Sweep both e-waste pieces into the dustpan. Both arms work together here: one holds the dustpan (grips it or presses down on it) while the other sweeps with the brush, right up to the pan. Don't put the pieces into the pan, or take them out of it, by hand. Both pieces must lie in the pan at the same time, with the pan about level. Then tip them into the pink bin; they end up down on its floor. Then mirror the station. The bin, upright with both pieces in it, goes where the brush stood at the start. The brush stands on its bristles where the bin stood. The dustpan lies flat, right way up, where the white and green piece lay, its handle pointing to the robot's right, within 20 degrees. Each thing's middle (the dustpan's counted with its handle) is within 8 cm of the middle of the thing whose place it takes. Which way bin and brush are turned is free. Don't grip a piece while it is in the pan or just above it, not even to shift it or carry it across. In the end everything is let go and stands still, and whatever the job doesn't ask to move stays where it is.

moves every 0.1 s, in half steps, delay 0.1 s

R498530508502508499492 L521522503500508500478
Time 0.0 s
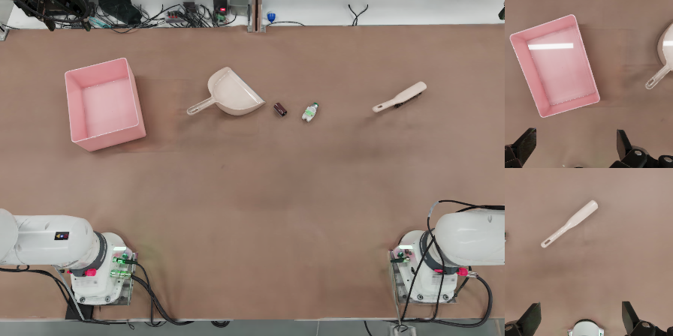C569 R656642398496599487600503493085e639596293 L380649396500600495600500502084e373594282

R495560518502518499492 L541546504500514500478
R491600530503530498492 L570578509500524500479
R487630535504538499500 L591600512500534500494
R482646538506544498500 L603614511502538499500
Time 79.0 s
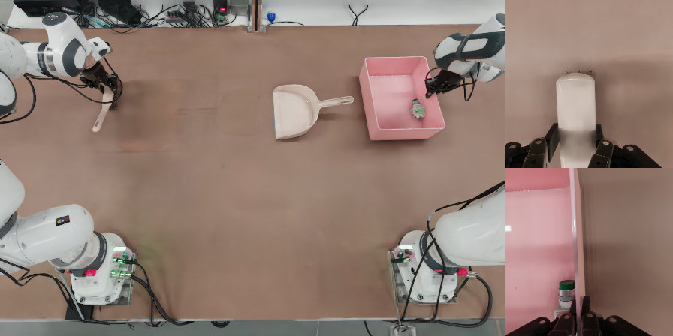C569 R663747417494600500600506503004e641611325 L351753424500600500600500502039e354620326

R502498499499500498540 L502500499500500500537
R502498499499500498540 L502500499500500500537
R502502492497500499539 L501500502502500499529
R500506486497500499528 L502494506504500499517
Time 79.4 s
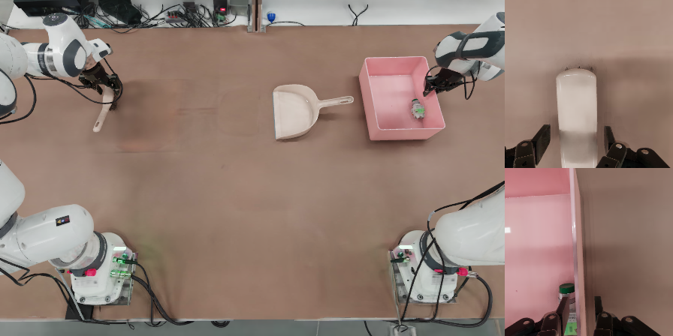C569 R663746419494600501600506503034e641611325 L351754423500600498600500502065e354620326

R500506486497500499517 L501490509504500499505
R500504486497500499505 L501490509
R500504486 L501490509
R500504486 L502490511
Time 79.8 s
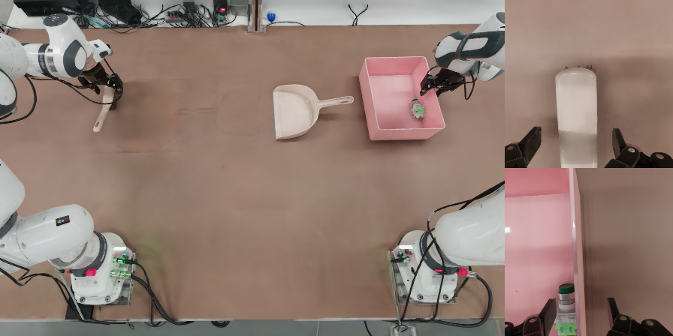C569 R663747419494600501600506503057e641611325 L351754422500600498600500502076e354620326

R500504486 L502490511
R500504486 L502490511
R500504486 L502490511
R500502486 L502490511
R500502488 L502490511
R500500488 L501490509
R501498490 L502492506
R501472490 L501470502
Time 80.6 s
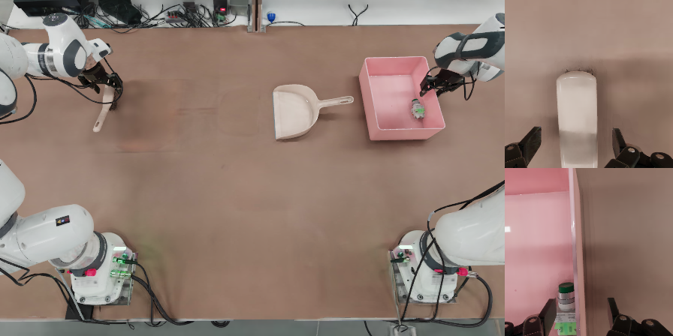C569 R663747418494600501600506503057e641611325 L351754423500600499600500502076e354620326

R503446491 L503446501
R506406491 L503410498
R507370488 L504380492
R507346486 L506364487
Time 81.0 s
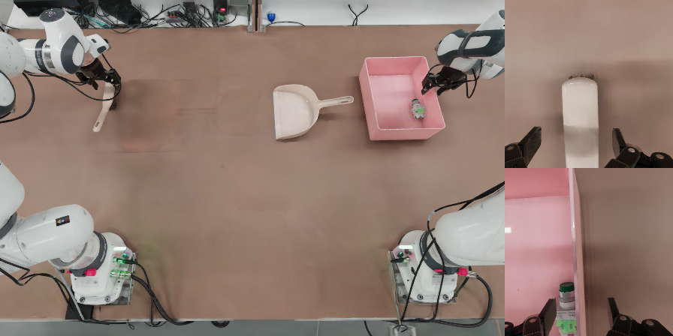C569 R664743419494600501600506503057e641610323 L351748425499600501600501501076e355618325

R508338483 L506360484
R507356478 L507376481
R507378478495502496500 L507398481
R507424478494502494500 L505436482
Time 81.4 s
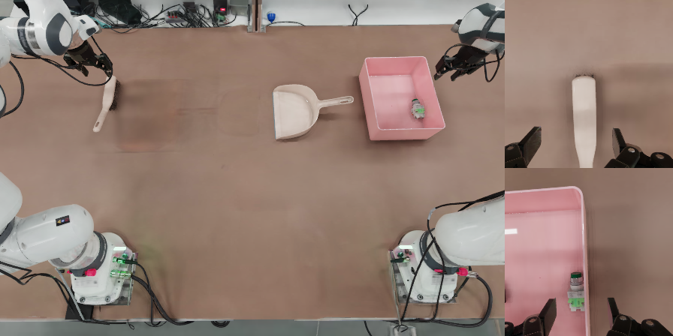C569 R664722420492600502600508503057e641604314 L351729426498600502600502501076e358611318

R507458481494502494500 L503468483497498495500
R508482483496502493500 L503490486497498495500
R508492483496502493500 L503500486496498493500
R508492483496502493500 L505500485496500493500
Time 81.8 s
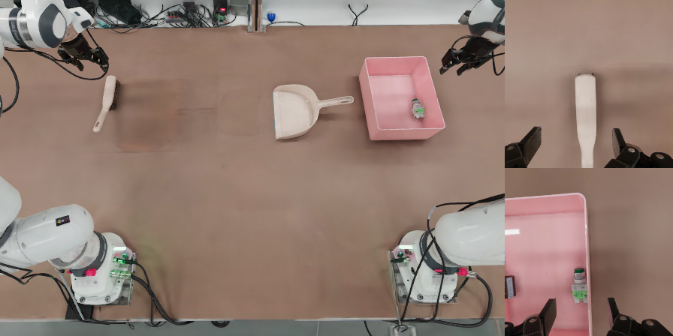C569 R664715419492600502600508503057e641602311 L351723425497600502600503501076e359609315

R508492483496500493500 L506500487497500495500
R508492483496500493500 L504500488497498495500
R506492484496500493500 L505500489497498495500
R506492484496500493500 L505500489497498495500
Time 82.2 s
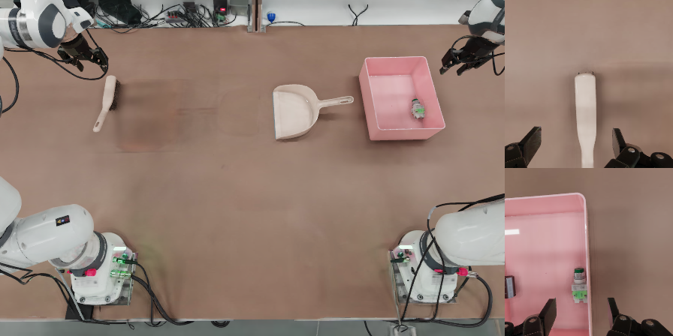C569 R664715419492600502600508503057e641602311 L351723425498600502600502501076e359609315

R506492484496500493500 L505500489497498495500
R508492483496500493500 L505500489497498495500
R508492483496502493500 L505500489497498495500
R505492485495502496500 L503500491
R505490485 L503500493
R505490485 L499500496
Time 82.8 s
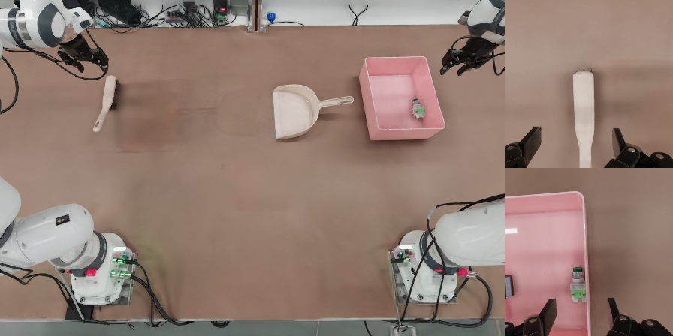C569 R664716419493600501600507503057e641602311 L351723424499600500600501502076e359609314

R504490488
R504490488
R504490488
R504490488
R504490488
R504490488
R502490492
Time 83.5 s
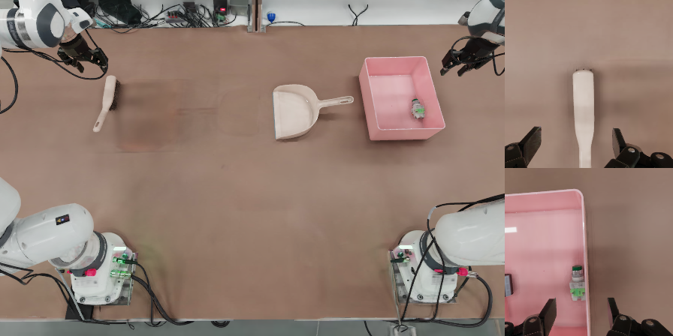C569 R665716418493600500600507503057e641602311 L351723424500600500600500502076e359609314

R500490493
R499490496
R499492496
R501494497
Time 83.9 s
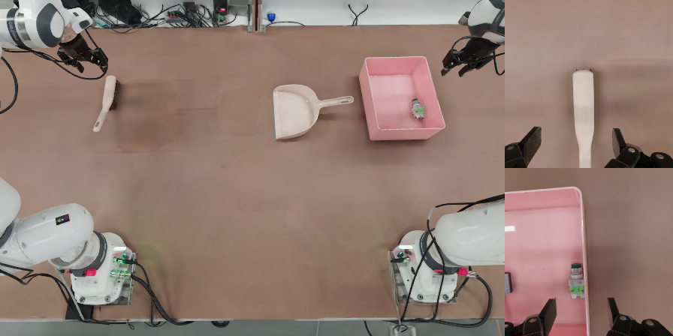C569 R665715418494600499600506502057e640602311 L351723424500600500600500502076e359609314

R501496497
R499496498
R499496498
R499496498
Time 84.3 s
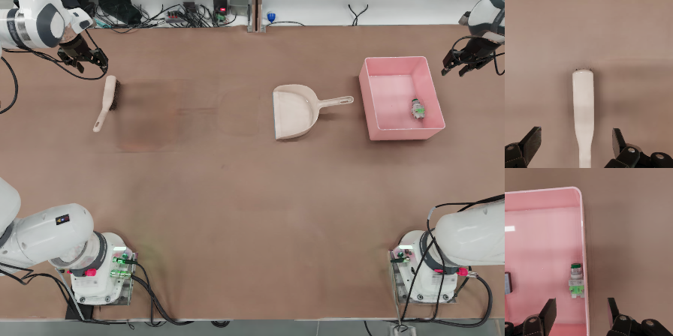C569 R665715418494600500600506502057e640602311 L351723424500600500600500502076e359609314

R499496498
R501496497
R501496497
R501496497
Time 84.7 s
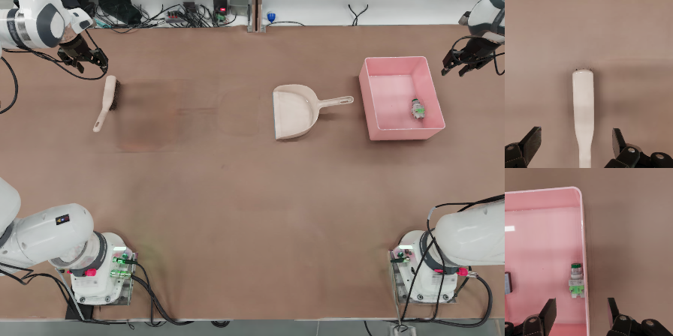C569 R665715418494600499600506502057e640602311 L351723424500600500600500502076e359609314

R499496498
hold
hold
hold
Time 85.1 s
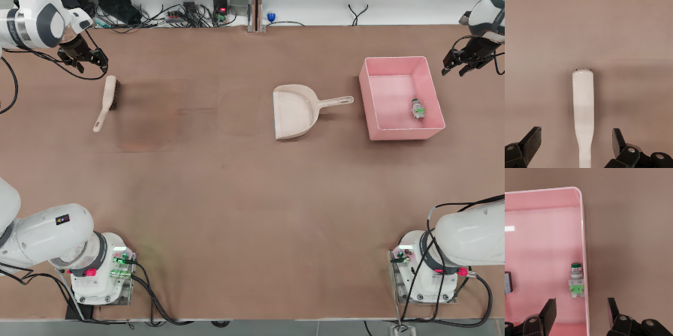C569 R665714418494600499600506502057e640602310 L351723424500600500600500502076e359609314

done
